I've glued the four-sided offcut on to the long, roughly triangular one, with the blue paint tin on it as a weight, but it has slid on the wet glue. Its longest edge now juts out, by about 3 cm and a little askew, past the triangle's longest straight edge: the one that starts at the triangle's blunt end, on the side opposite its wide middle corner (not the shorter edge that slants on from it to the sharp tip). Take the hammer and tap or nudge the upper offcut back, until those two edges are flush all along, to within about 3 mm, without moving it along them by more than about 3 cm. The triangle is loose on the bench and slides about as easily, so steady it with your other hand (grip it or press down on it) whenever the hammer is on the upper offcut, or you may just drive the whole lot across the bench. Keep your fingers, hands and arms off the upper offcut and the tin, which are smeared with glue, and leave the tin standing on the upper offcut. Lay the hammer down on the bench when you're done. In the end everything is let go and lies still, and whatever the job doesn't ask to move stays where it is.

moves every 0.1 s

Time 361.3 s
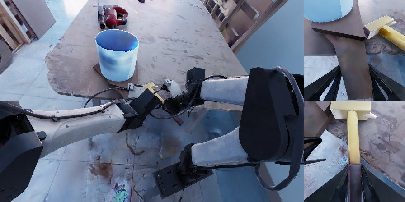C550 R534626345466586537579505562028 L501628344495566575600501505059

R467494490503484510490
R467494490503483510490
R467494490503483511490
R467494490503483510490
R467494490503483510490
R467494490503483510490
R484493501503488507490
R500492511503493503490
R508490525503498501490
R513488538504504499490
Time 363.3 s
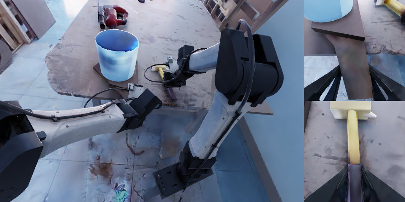C550 R539626382484587546597504525028 L501628344495566575600501505059

R495503529506503499490
R495501520505501499490
R495501513504500499490
R495501511504499499490
R495501511504499499490
R495501511504499498490
R495501511504499499490
R495501511504499499490
R495501511504499499490
R495501511504499499490
R495501511504499499490
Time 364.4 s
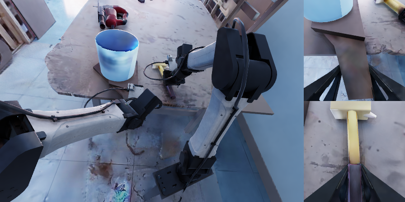C550 R539626386486587548597504523028 L501628344495566575600501505058

R495501510504499499490
R496501508503499499490
R497501505
R498501503
R498501502
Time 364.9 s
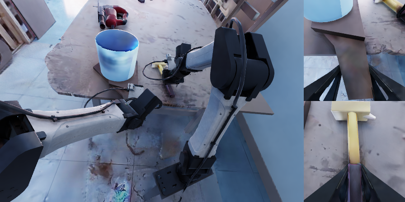C550 R538626388486585550597502523028 L501628344495566575600501505058

R498501501
R498501501
hold
hold
R499501501500499500540 L500501500500500500522
R499501500500499500540 L500501500500500500522
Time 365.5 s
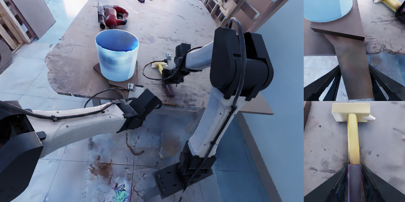C550 R538626390486584552597501523049 L501629344497567574600503501069

R499501499500499500535 L500500500500500500520
R501506491496500500505 L495496504503494498500
R501510486493500499500 L492493505505490497500
R501511484492500499500 L491492506505488496500
R502512484492500499500 L491492506506488496500
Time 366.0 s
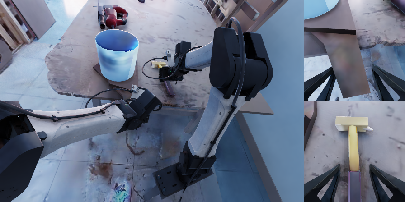C550 R537624392486581556597501524069 L503630342502570571600505493079

R503512484492500499500 L491491507506487495500
R503511484492500499511 L490491507506487495519
R503512484492500499511 L491491507506487495519
R503512484492500499506 L490491507506487495510
R503512484492500499500 L490490508506487495500
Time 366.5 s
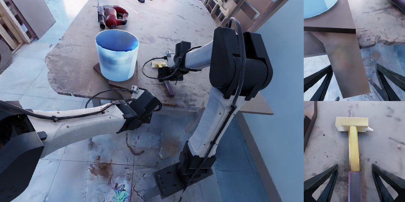C550 R537624393486581557597501524079 L503631342502570571600505492097

R503512483492500499500 L490490508506487495500
R503512483492500499500 L491489508507487495500
R503511483492500499500 L491489507507487495500
R503510483492500499500 L491489507507487495500
R504498481492500499500 L491478505507486495500
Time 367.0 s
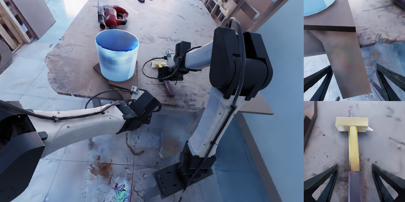C550 R537624393486581557597501524079 L503632342502571571600505492097

R504486480492500499500 L491467502507486495500
R505471477492500499500 L491456496507486495500
R506457476495500500500 L492444492508486494500
R507449472495500500500 L493431485509486493500
R508450466494500499500 L493422480510485492500
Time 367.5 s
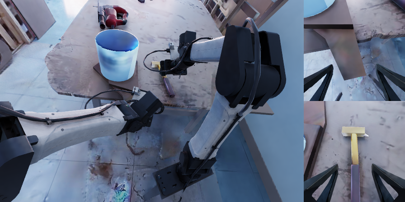C550 R537610390485581556597501524079 L504627336502573569599508489097

R509454462492500499500 L491421477510484492500
R510458459491500499500 L488425475510484493500
R510475465491500499500 L485443485509483494500
R509491471491500499500 L482459495509483495500
R507504475491500499500 L481470504508483495500
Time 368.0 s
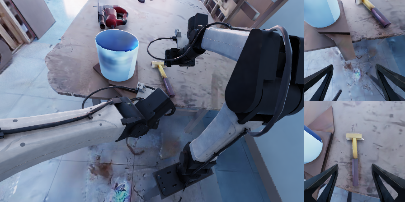C550 R538595385485581557597501524079 L507612326504572569599506488097

R506507478491500499500 L481473507509483495500
R506505481493500499500 L483471508509483494500
R506504483493500499500 L483470509510483494500
R506504483494500499500 L484470509510483494500
R506503484494500499500 L484470510510483493500
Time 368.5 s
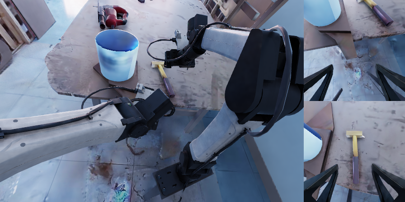C550 R538596384485582555597502524079 L506613326503572569599507489097

R506503485494500499500 L485470510510484493500
R506503485494500499500 L485470510510484493500
R506503485495500499500 L485470510510484493500
R506502485495500499500 L485470509510484493500
R506502485495500499500 L485470510510484493500
R506502485495500499500 L485470510510484493500
R506502485495500499500 L486469510510484493500
R506502485495500499500 L486469510510484493500
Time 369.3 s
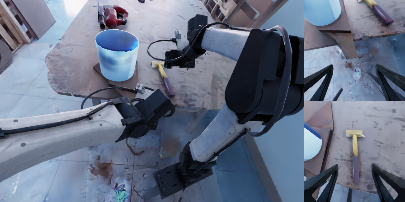C550 R538596383485583553597502524079 L506613326502573569599507489097

R505502486495500499500 L486469510510484493500
R503501489497499499500 L486469510510484493500
R501501493 L486469510510484493500
R501502495 L487470509510485493500
R501503495 L489472509509487493500
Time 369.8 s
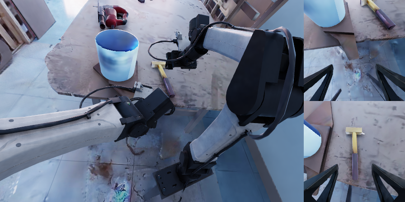C550 R539596381486584552597501524079 L504611327500571570600506494097

R501502495 L491478508507489494500
R500502496 L492485506506490496500
R500503495 L493490506505491497500
R500502496 L493490506505492497500
R500502496 L494490506505492496500
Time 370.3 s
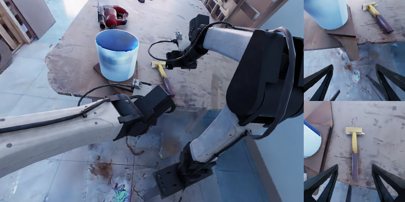C550 R539596381486584552597501524079 L503608327499569572600505497097

R500502496 L495490506505492496500
R500502496 L495490506505492496500
R500502496 L495490506505492496500
R500502496 L495490506505492496500
R500502497 L495490506504492496500
R500502497 L496491505504494497500
R500503498 L497492504503495497500
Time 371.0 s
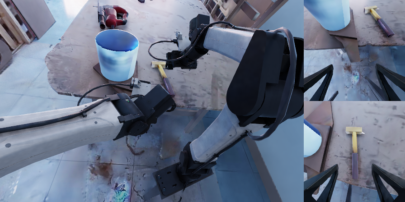C550 R539596380486585551597501524079 L503607328497567574600503500097

R500503498 L497495503502497498500
R500503498 L497496503502497498500
R500503498 L498496502502497499500
R500503498 L498496502502497499500
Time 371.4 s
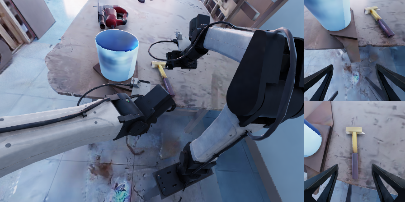C550 R539596380486585551597501524079 L503607328497567574600503501097

done
